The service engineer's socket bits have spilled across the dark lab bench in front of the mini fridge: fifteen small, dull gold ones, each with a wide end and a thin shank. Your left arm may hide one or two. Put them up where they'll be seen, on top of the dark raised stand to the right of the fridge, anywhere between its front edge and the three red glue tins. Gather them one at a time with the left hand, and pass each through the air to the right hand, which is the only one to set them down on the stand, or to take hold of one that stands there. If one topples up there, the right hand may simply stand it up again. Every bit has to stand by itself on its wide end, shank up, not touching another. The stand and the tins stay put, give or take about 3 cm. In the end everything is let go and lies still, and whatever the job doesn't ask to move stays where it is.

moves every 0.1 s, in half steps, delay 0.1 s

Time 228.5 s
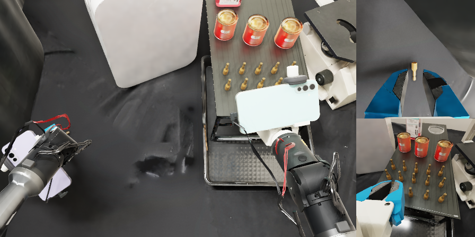C566 R542666343489557582599499514005 L415709329463586536445449566025

R500512500 L489530512
R500512500 L491526518
R502508501 L495520521
R502508501 L496516519
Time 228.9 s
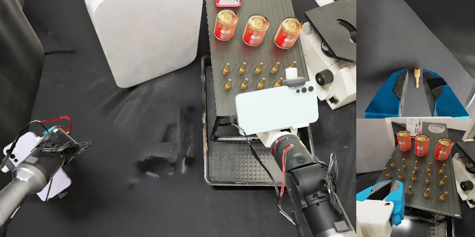C566 R542668343489557582599499514005 L413713329462586534446450567025

R502506501 L495516516
R500508500 L496516515
R500508500 L495516514
R500506500 L498512513
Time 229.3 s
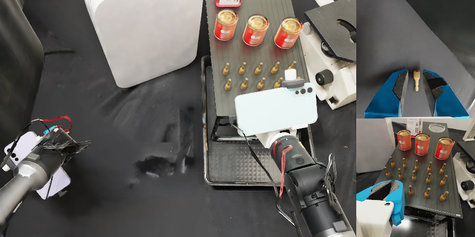C566 R542669343489557582599499514005 L412716330462586534446450567025

L499506512
L500502510
L501502508
L501502508
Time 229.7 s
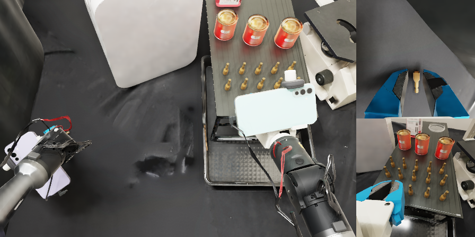C566 R542669343489557582599499514005 L412717331462586534446449567025

L502500507
L502500507
hold
hold
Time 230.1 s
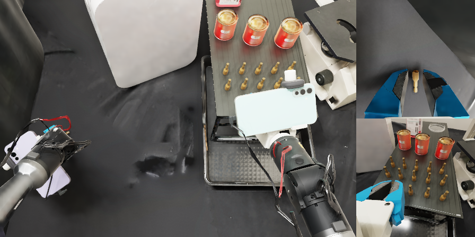C566 R542669343489556582599499514005 L412717332463586535445449567025

hold
hold
R500502500500500500514 L499506502498500499486
R500502500500500500514 L498510503498500499486
